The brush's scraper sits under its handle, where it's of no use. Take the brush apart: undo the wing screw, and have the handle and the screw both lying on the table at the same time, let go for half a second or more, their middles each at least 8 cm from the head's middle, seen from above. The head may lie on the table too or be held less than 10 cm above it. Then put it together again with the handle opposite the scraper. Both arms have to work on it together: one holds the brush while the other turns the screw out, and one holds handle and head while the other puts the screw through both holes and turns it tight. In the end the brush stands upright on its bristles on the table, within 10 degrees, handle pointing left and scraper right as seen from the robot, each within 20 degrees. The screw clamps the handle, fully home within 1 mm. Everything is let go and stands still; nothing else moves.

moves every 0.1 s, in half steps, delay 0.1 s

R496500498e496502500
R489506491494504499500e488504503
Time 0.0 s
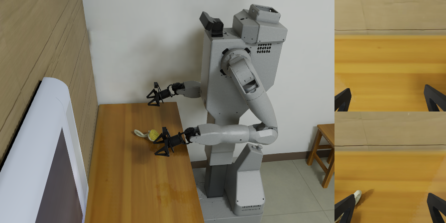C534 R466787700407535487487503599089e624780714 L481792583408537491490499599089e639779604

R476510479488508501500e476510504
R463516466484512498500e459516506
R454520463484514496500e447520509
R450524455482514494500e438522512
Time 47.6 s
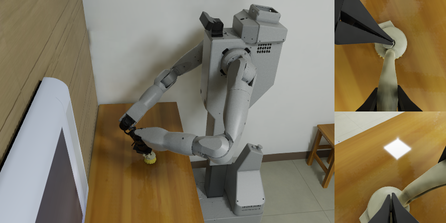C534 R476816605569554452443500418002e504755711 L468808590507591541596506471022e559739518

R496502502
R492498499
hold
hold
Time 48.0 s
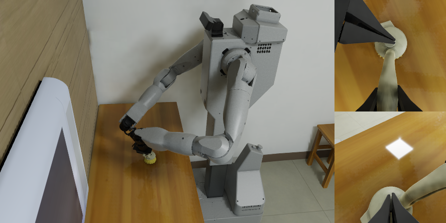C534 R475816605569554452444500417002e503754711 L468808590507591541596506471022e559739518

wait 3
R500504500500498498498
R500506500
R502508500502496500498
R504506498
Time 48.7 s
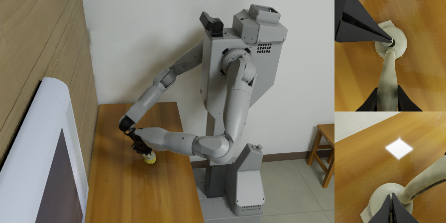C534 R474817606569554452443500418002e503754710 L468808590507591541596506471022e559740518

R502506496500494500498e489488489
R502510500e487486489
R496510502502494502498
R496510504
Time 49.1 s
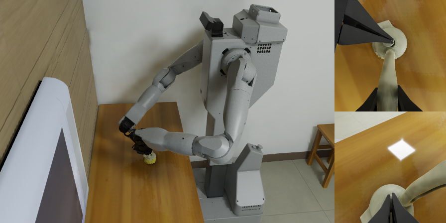C534 R475818605571553454446500416002e501753709 L469809590507591540596505471022e559740518

R500510502 L498498502
R502516504502496500498 L498502502
R504520504 L500506504
R504522502 L500508502
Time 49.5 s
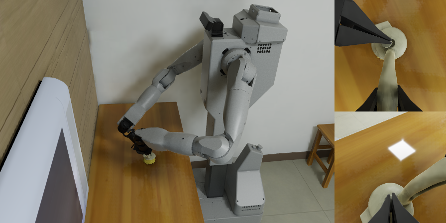C534 R474818605572553455448499415002e501752707 L469809590507591540596505471022e559740518

R504524504e492492495 L500506502
R504526504e492492495 L500504502
R502526504
R504526504
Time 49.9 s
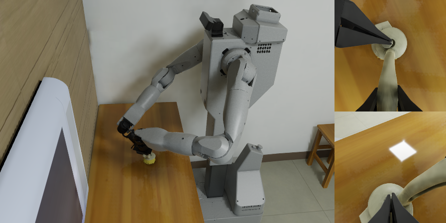C534 R474818605573552456449499414002e500750706 L468809590507591540596505471022e559740518

R503526506
R503526506
R505526507
R505526507
R503526506
R505526507
R503526506
R503526506
R505526507
R505526507
R505526507
R504508504
R502490502
R502492500
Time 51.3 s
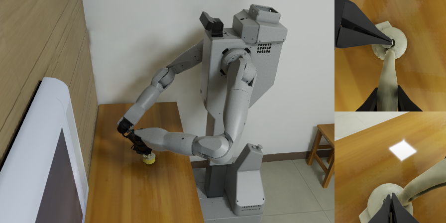C534 R474818605572553456448499414002e499750706 L468809590506591541596506471022e559740518

R500488502 L504496496
R498484502 L507490493
R497486510500508500498e488486535 L503488492
R496492518500518500498e494490558 L499486490
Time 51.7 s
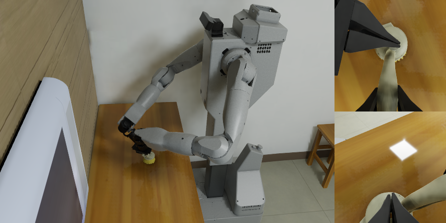C534 R475816604572553456448500415002e499750709 L467809591506591541596507472022e559740518

R495498530502524500498 L497484492
R495500534504522500498 L495482493
R503508528504512500498 L497484494
R503508508502502500498 L499492492
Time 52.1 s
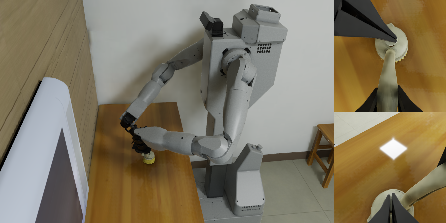C534 R474814608564554446436500423002e499748718 L467808592506591541596507472022e558740518

R501506492500494500498 L501500490
R502502482500492500498 L501504490
R504500480500492500498 L503504488498498496490
R501500488500494500498 L503504486
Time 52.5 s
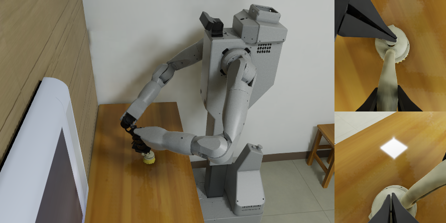C534 R474816607565554447437500422002e499749718 L466808592506591542596507472022e558740519

R497502494 L503500488
L503498490
L503498490
L503496488
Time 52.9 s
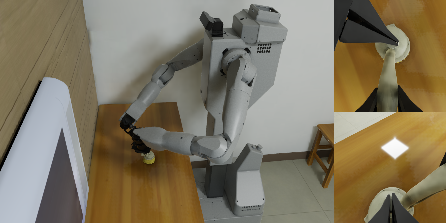C534 R474816606566554448438500422002e499749716 L466808592506591542596507472022e557741519

L505496486
L503496486
L503498492
L501498492
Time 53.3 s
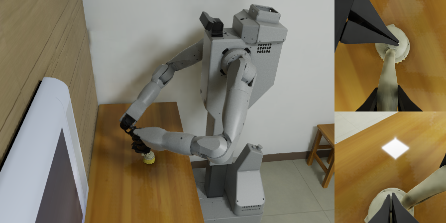C534 R474816606566554448438500421002e499749716 L466808592506591541596506472022e557741519

L501498492
L500498496
hold
hold
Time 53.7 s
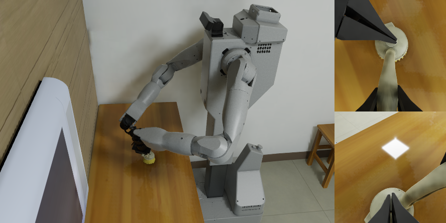C534 R474816606566554448439500421002e498749715 L467809591507591541596506472022e558740519

hold
R498500502500494500498
R496500504500490500498
R496500498500492500498
R499498494
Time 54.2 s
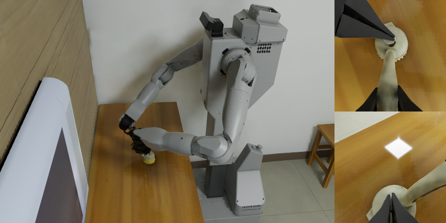C534 R473816607569554452442500418002e498748714 L467809591507591541596505472022e558740519

R501502494
R502506500
R502504500
hold
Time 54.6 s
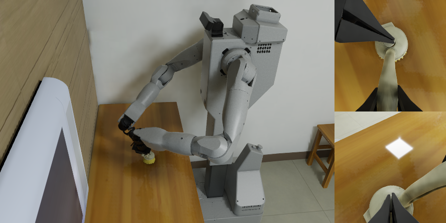C534 R473816606569554452443500418002e498748712 L467809591507591541596505472022e558740519

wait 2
R502504500498498500498
R502506500
R502508500500496500498
R504508498
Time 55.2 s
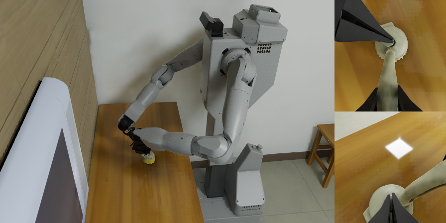C534 R473817607569554453444499417002e498748711 L467809591507591541596505472022e558740519

R504508496
R504508498500496500498
R502512500
R502512498500496500498
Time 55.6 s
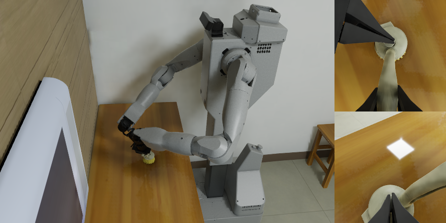C534 R473818606571554454446499416002e498748709 L467809591507591541596505472022e558740519

R502514498 L500500498
R502514498502496500498 L498500496
R504518500e497496486 L498502498
R504524500502496502498 L498504500
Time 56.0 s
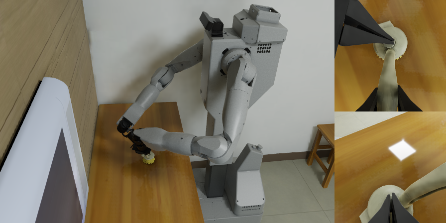C534 R473818606572553456448499414002e498749707 L467809591507591541596505472022e558740519

R502526502 L500504500
R502526502
R506512503
R502504502
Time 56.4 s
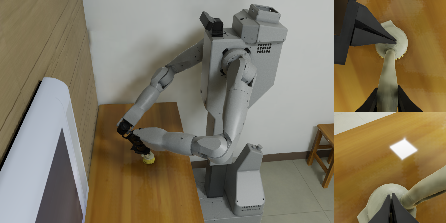C534 R473822606573554457450499414002e498748705 L466809591506591541596506473022e558740519

R502504502
R500504502
R500504502
R500504502
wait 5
R502512500500506500498
R500520500500512500498
R502520500500526498498
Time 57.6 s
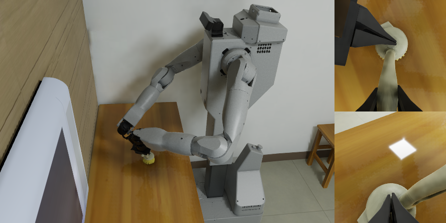C534 R474822605571554455448498415002e499749707 L466809590507591541596505472022e558740519

R502522504502538498498
R503522508502544498498 L502500504
R503520512502542498498 L501502506
R505520513502542500498 L502502504
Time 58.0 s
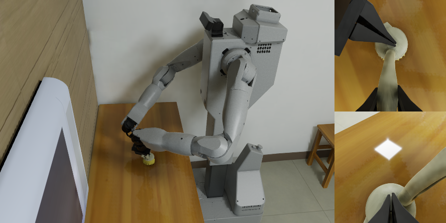C534 R473822603559552439429498429002e501751716 L466809589507591540596505473022e558740519

R505520513504542498498 L502502504
R505520513504542498498 L502502504
R505520513504542498498 L500502504
R505520513504542498498
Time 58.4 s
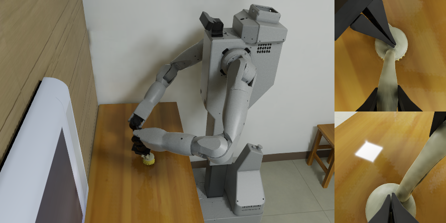C534 R473822603540552424412498452002e506755729 L466809589507591540596505473022e558740519

R507520513504540496498
R507520513504540496498
R507520513504542496498
R507520513504542496498
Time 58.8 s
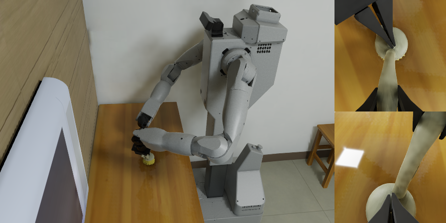C534 R472822603514552415402498483002e514759739 L466809589507591540596505473022e558740519

R507518513504540496498
R509520511505540494498
R509520511503542494498e559538514
R509520509503542494498e561540508
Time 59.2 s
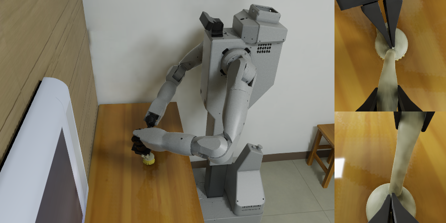C534 R472822603493552415400498507002e522764743 L466809590507591540596505472022e558740519

R509520509503542494498
R509520509503540494498
R509520509503540494498
R507522509505542494498 L502502496
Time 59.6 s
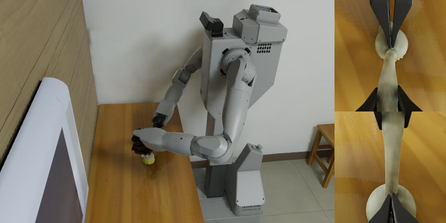C534 R472822604469551420406498535002e533771744 L466809590507591541596505472022e558740519

R507522507505542492498 L503500494
R510522505503526492498 L503500494
R512522505503508492498 L503500494
R510520503503500492516 L503500494
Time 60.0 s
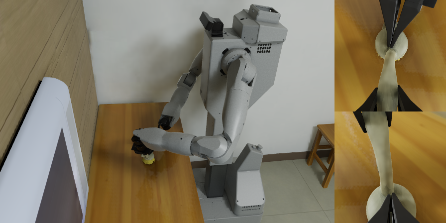C534 R471822604451550429417498555003e541776741 L466809591507591541596506473022e557740519

R510520503503498492516 L502500496
R510520503503498492512
R516520500503498492500
R518520500503498492500
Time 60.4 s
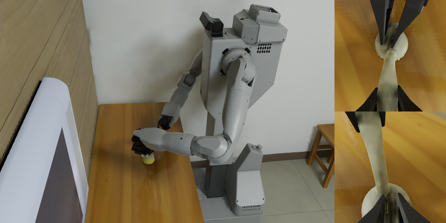C534 R470822605451551429417498556016e541776741 L466809590506591541596506473022e558740519

R518520502503498492500
R519490506503498492506
R521458508503498494506
R494450521500502496507
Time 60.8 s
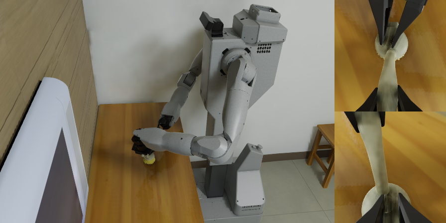C534 R473820605454554430416500555021e541775742 L467809591507591541596505472022e558740519

R452450537498508500500
R435460544500512502500
R427464547500520504508
R431470543498528502507
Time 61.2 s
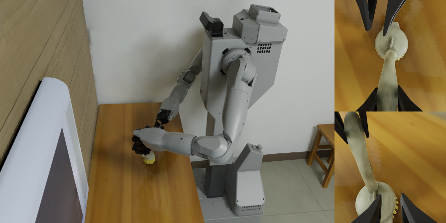C534 R466815612450555433420500560025e541774745 L467809591507591541596505472022e558740519

R453478529498522502500
R464484522498520500508
R464482520496522500508
R458480522496524500505
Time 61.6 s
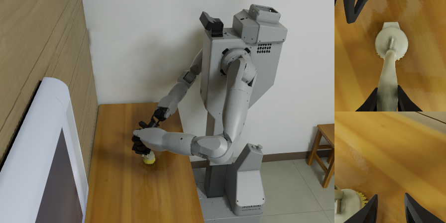C534 R456813620440555442431499572035e542774746 L467809591507591541596505472022e558740519

R473482509496514502500
R479484506498510502508
R477484510498512500507
R475486510496512500500
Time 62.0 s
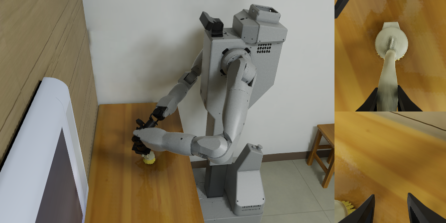C534 R452811623434555449438499579042e544776744 L467809591507591541596505472022e558740519

R475484508496510502500
R479486506498508502500
R481486506498508502500
R481484506498508502500
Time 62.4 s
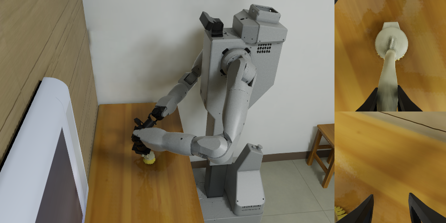C534 R448811625431555453443499582043e544777742 L467809591507591541596505472022e558740519

R481484506496508502500e507508487
R484486502496508500500e505506486
R492490499
R496490496
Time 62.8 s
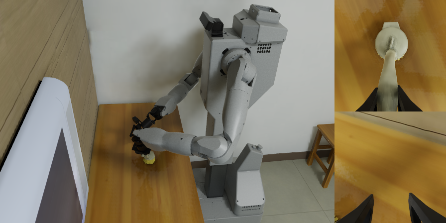C534 R445810627429554456447500585043e545777741 L467809591507591541596505472022e558740519

R494486497
R492486497
R492488497
R494490497
R496492500
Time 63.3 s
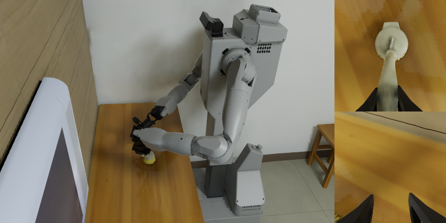C534 R446810626429555456447500585043e545778740 L467809591507591541596505472022e558740519

R496494500
R496496502
R498496500
hold
hold
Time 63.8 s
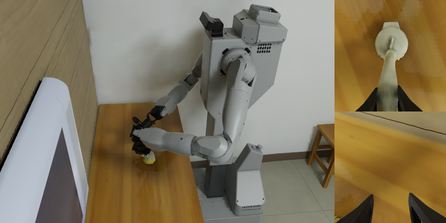C534 R446810626429555456448500585043e545778740 L467809591507591541596505472022e558740519

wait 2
L506482499500490500490
L510466499500480500490
L521472496500472500490
L525490492500466500490
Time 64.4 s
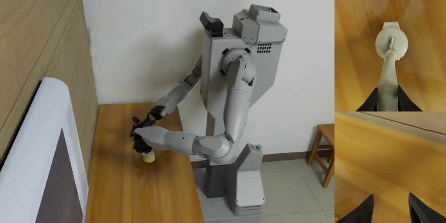C534 R446810626429555456448500585043e545778740 L467805591503591541598505482022e560739517

L533504493500466498490
L537510496500466496490
L528516499500474496490
L520518500502484498490
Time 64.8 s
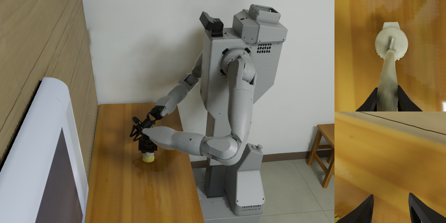C534 R446810626429555456448500585043e545778740 L472806590493591540600505507022e568738514

L512518501502492498490
L506512503
L502508500
hold
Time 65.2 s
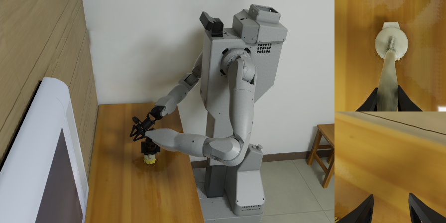C534 R446810626429555456448500585043e545778740 L474809590491591541599505512022e571739513

L502500500500500500528
L502500500500500500528
L500500500500500500524
L500500500500500500505
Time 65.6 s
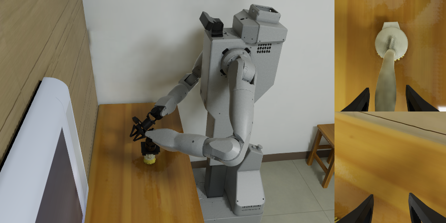C534 R446810626429555456448500585043e545778740 L474809590491591541599505512046e571739513

hold
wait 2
L501484494
L503468488
L504446480
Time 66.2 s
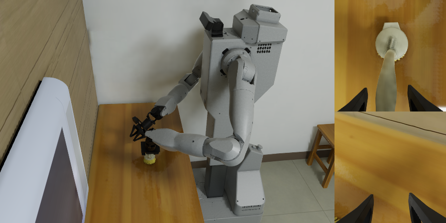C534 R446810626429555456448500585043e545778740 L474807590490591541599505512049e571738513

L505434472
L503414466
L506402462
L505438474e514472483
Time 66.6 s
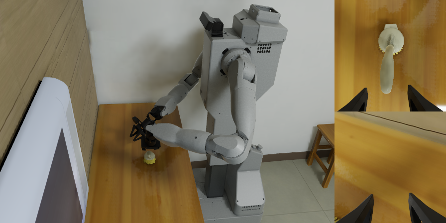C534 R446810626429555456448500585043e545778740 L475793585491591541599505512049e573732509

L501480486e509494495
L506510505
L513516509
L504504504
